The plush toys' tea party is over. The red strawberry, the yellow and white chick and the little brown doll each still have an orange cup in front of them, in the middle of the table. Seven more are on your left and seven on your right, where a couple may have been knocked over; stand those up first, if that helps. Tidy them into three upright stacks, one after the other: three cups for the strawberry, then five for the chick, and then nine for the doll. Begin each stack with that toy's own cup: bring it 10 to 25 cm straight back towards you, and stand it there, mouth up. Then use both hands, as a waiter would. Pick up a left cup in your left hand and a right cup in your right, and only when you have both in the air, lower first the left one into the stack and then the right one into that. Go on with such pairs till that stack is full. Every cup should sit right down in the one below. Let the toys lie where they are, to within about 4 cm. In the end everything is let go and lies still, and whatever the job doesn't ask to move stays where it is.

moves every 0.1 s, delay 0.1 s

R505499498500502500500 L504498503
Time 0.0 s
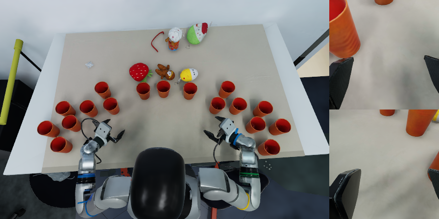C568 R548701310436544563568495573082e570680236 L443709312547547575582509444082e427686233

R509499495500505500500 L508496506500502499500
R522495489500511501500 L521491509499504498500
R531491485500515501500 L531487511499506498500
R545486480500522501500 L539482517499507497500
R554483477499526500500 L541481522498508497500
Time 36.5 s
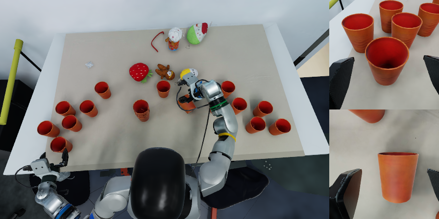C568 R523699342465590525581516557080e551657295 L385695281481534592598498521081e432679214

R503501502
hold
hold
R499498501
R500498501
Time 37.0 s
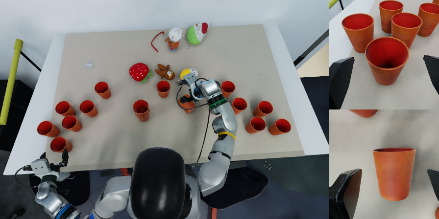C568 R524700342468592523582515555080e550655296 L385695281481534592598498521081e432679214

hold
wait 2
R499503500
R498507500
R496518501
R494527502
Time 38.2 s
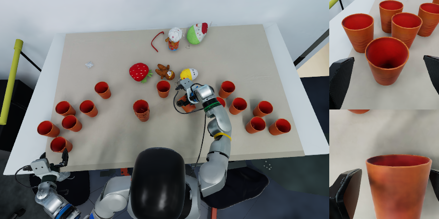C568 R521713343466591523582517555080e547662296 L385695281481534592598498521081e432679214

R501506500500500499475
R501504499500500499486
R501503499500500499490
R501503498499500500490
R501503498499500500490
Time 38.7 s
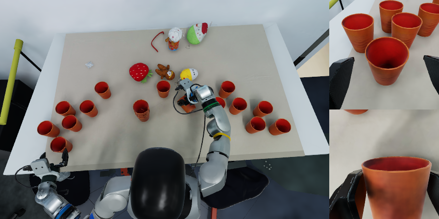C568 R521714344466591523582516555066e547662296 L385695281481534592598498521081e432679214

R501499498
R501495499501500500490
R502487499504500502490
R502480500507500505490
R499471500514499510490
R498466500520498513490
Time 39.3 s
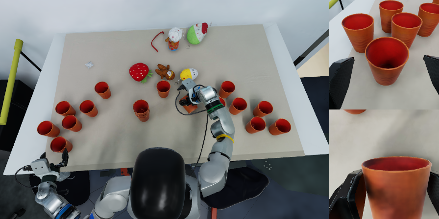C568 R523711343465589528582515555066e552664293 L385695281481534592598498521081e432679214

R497462500526498516490
R495458502531498519490
R495461499533500519490
R496463497535502519490
R496468494535504518490
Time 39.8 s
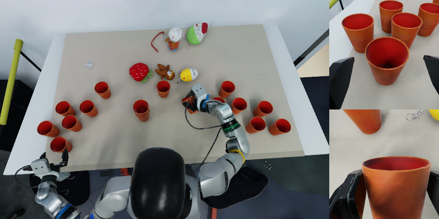C568 R525703340448565555580513559066e566673277 L385695281481534592598498521081e432679214

R500471494535506517490
R502477493533508514490
R501483491531508512490
R501489490526507508490
R502493490521505506490e490513477
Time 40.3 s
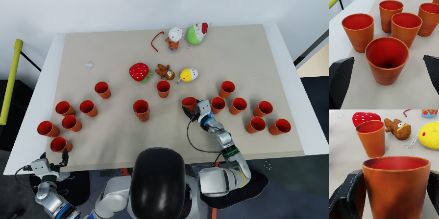C568 R524700335445527579583510555066e567684257 L385695281481534592598498521081e432679214

R502498492515504503490e492509485
R500502492512503503490
R499503492509502502490
R500504492507501502490
R499504493505500501490
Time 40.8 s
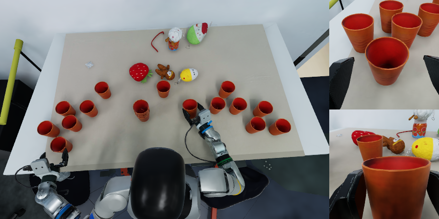C568 R525700332450504587587503550066e562690250 L385695281481534592598498521081e432679214

R499505494505501501490
R499505495504501501490
R499505495503500501490
R499506495502500501490
R498507495502500501490
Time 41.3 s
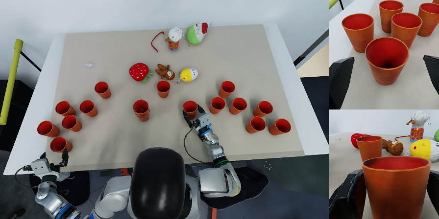C568 R525702331452497588588502548066e560692248 L385695281481534592598498521081e432679214

R498507495
R498507495
R498505496
R498505496
R498505497499499500516
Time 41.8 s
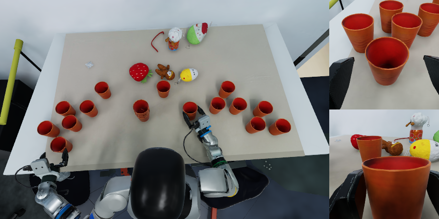C568 R525703331453494588588501547066e558693248 L385695281481534592598498521081e432679214

R498505497499499500516
R498503497499499500511
R497500497
R497500497
R499501498
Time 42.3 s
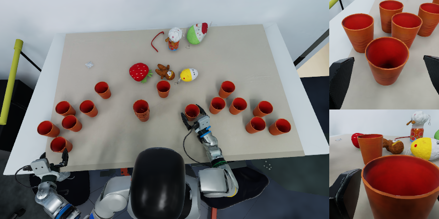C568 R525704330452495588588502548080e558693248 L385695281481534592598498521081e432679214

hold
hold
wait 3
R502498497
R504496494
R509489487
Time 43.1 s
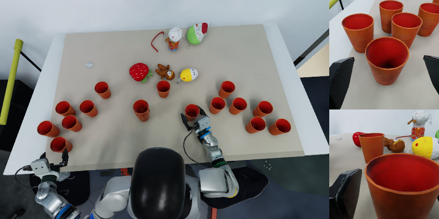C568 R525704329451496587587501549080e559692246 L385695281481534592598498521081e432679214

R513482482
R519472479500503501500
R523464479500505501500
R526460487498508500500
R527458496497510499500
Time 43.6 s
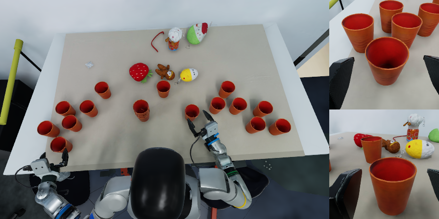C568 R533696320454499589589501546080e566684238 L385695281481534592598498521081e432679214

R530458514493515498500
R534459526490519497500
R535465531486521497500
R536473528482521498500
R538482515481518499500
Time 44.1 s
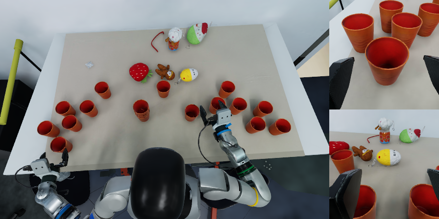C568 R545679328477514596597499524080e576671241 L385695281481534592598498521081e432679214

R540487503480516499500
R544490488482513500500
R544488478485510501500
R548490467491508501500
R549489462496506500500
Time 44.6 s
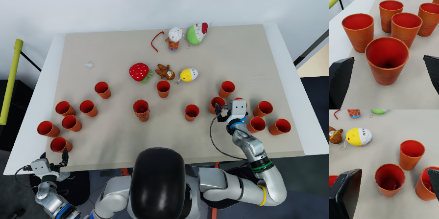C568 R562678324495544589600501505080e579659241 L385695281481534592598498521081e432679214

R553501460502506499500
R554510463507505498500
R557525469511507497500
R558534475513508496500
R553536480509509496500
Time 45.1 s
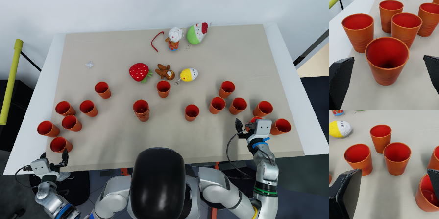C568 R583684308501539592600505497080e571668225 L385695281481534592598498521081e432679214

R548533483504509496500
R537522486500507497500
R529514488499507498500
R517505492499504499500
R510500495
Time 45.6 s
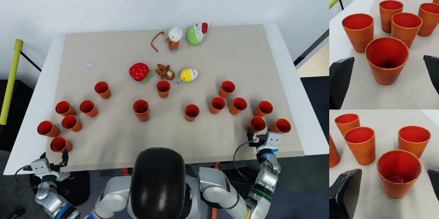C568 R598696303511534593599502487080e567675224 L385695281481534592598498521081e432679214

R506499497
R505497498
R505498497
R505497498
R505497498
R504498498
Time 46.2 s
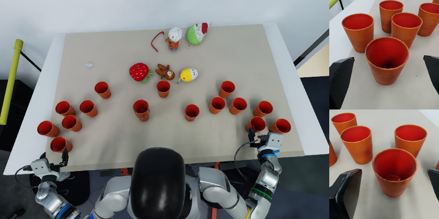C568 R600696303512534593599502487080e567675224 L385695281481534592598498521081e432679214

R502499499
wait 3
R500502502 L499502502
R500505505 L499505504499500500500
R501512512 L498512511
R501518518 L498518517
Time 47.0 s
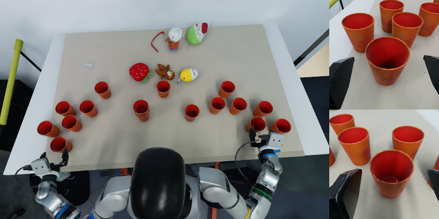C568 R601696304513533593599501486080e567676225 L385696282481534592598498521081e431680215

R502522520 L497521520
R502524520 L496522520
R502520514 L497518516
R501515509 L498513511
R499508505498500500475 L500507505498500501475
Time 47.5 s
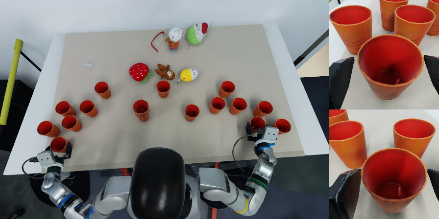C568 R602704311513534593599502485080e568680233 L383704290481534592598497522081e429684222

R498504503499499500475 L500503503499500501475
R497501502500499500486 L501501503500500501485
R497501502500499500490 L501500502500501500491
R498501502500499500490 L502500502500501500491
R497501502500499500490 L502500502500501500491
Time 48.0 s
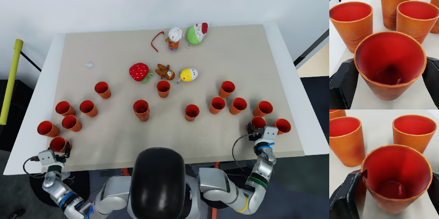C568 R602705312514534593599501485066e569680234 L383705290480535591597499522066e429684223

R497496502 L502495502
R496491502500498500490 L502489502
R487480503500492500490 L503473503
R480469505501488500490 L504458505501501500490
R464462508501479501490 L513451511502503500490
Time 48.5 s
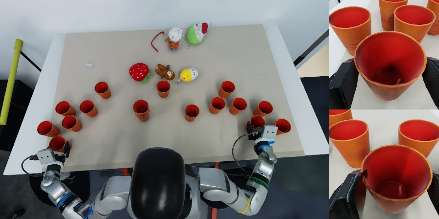C568 R599701312509536593600500491066e570678233 L384701291481537591598499521066e428682222

R453459510501473502490 L519451515502505499490
R443462514502469502490 L531457521502508499490
R438467515502468502490 L538462525502510499490
R437474519501470501490 L550471530501512499490
R437479521500471501490 L557476534501514499490
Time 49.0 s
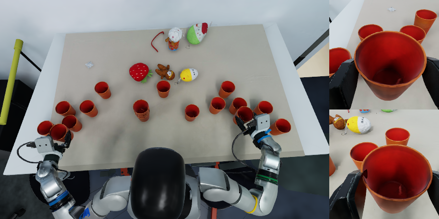C568 R578686317469535589594500533066e575670235 L395683300491536593599500510066e424676222

R447484517500476502490 L564482535501516499490
R456488512499481502490 L566488533500517498490
R470492507499488502490 L568491530499518498490
R479494504499492502490 L569491528498518499490
R490497502500496502490 L570491524498519499490
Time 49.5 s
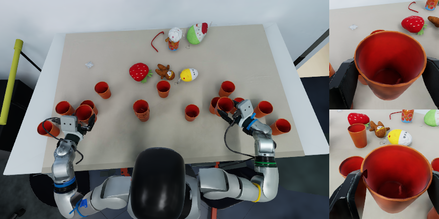C568 R558679324443535575580500560066e578666245 L423674316514534593599500485066e419674234

R495496501 L570491522498520499490
R499496501 L571491518497520498490
R500496501 L571491516497520498490
R500496501 L572495511496519498490
R500496501 L572498509496519499490
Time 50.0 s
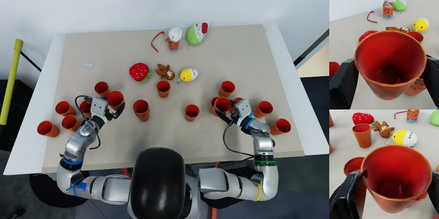C568 R556680324441535573578501562066e578666246 L454666326542534584589501455066e417669254

R500496501 L573503505496518499490
R501497501 L573508502496517500490
R501498501 L573516497496515500490
L572520495497513501490
L569524494498511502490
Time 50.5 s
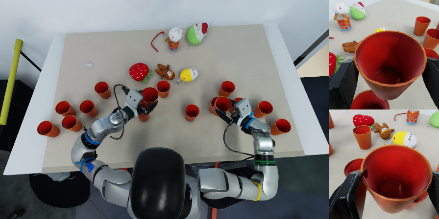C568 R556679324441534573578501562066e578666246 L488667327565534568573498431066e426668275

L566522495501509502490
L565524497502509502490
L565523500502509502490
L557518504503508501490
L550514507503507501490
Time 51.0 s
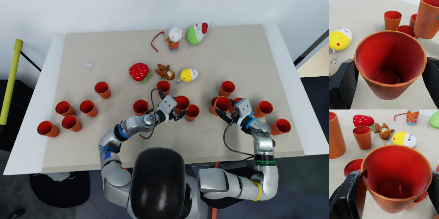C568 R556679324441534573578501562066e578666246 L519679324575537555560496420066e446677285

L534507508504505501490
L525501507504504500490
L512496506504502500490
L508491504503501499490
L505489502503501499490
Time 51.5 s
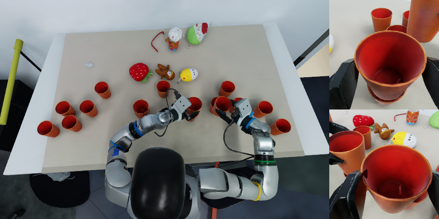C568 R556679324441534573578501562066e578666246 L530685326578538550555498416066e455678288

L505489501503501499490
L505489501503501499490
L505489501503501499490
L503492501
L501496501
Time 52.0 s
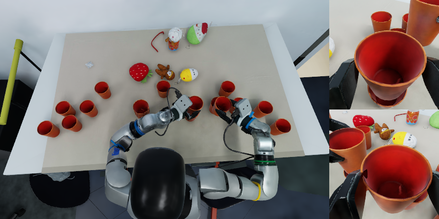C568 R556679324441534573578501562066e578666246 L531683326578537550554499416066e456677288

L501497501
L500498501
hold
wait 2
L500501499501500499490
L500503498
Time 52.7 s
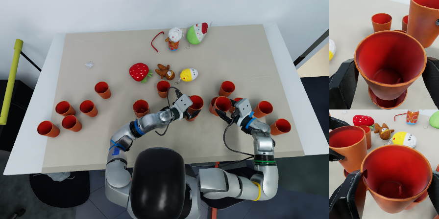C568 R556679324441534573578501562066e578666246 L531682327578536551554500416066e456677288

L500507498
L500512498
L500515498
L500517500
L500521500
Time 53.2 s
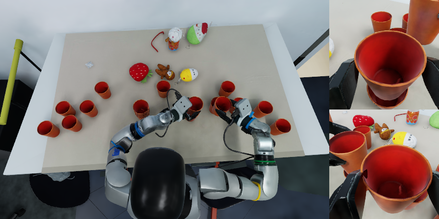C568 R556679324441534573578501562066e578666246 L531685326579535551554500416066e455679287

L500524499
L500525498
L500524499
L501518498
L501513498
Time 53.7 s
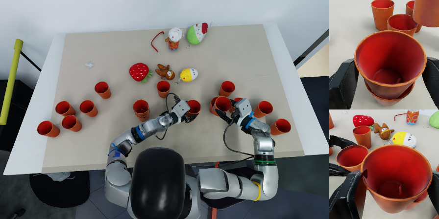C568 R556679324441534573578501562066e578666246 L530695327578535552555500417066e455683284

L501507498500501499517
L501505497499501499517
L501504497499501500512
L500504497
L500504497
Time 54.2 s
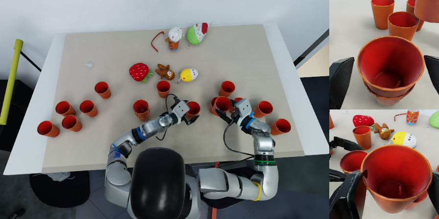C568 R556679324441534573578501562066e578666246 L531696327579534552555500416081e455684283

L500504497
L501504497
R495498501500499499490 L498500496
R491496502500497499490 L494497496
R478493502500493499490 L486489491
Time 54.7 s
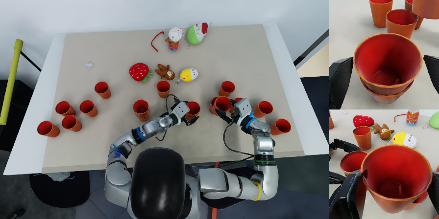C568 R555678324440533573578501563066e578666247 L530697326579535551554500416081e453684283

R468490503499490500490 L478483488
R455489502499487500490 L465472483499498501500
R447491501499485500490 L456465479498497502500
R448498500498485500490 L452463482496495503500
R454504500497487499490 L453464486495494504500
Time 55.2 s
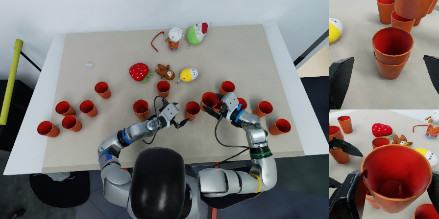C568 R538672326429531563566498576066e579665254 L516688320576538553557501418081e442680281

R469509500496491499490 L449469497493491506500
R479510500497493500490 L444472505492488508500
R490509500497497500490 L437481511493486506500
R497505501 L432488513493484503500
R500502500 L436495510497486500500
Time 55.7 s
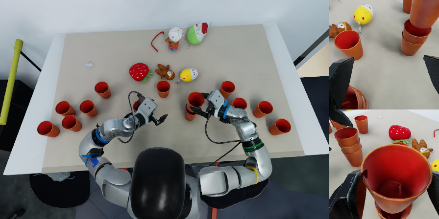C568 R527673326422533553556500583066e577666261 L494677320563549560569501427081e430670278

L444495506501489497500
L448495504505490496500
L448492504508490496500
L446492503510490497500
L443492502511490497500
